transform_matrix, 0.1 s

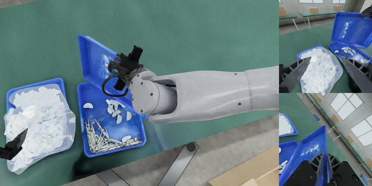R 537 66 296, 84 35 -42, 55 -53 65, 6. L 353 400 238, 76 -32 -57, -37 -93 2, 83. Camera 152 38 858, 41 -5 -91, -12 -99 0
right matrix: -0.010 0.547 0.837 0.537 0.773 -0.527 0.354 0.066 0.635 0.650 -0.417 0.296; gripper: 0.006
left matrix: 0.531 -0.373 0.761 0.353 -0.198 -0.928 -0.316 0.400 0.824 0.017 -0.567 0.238; gripper: 0.083

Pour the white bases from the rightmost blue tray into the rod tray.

right matrix: 0.161 0.562 0.811 0.562 0.662 -0.671 0.334 0.004 0.732 0.483 -0.480 0.281; gripper: 0.000
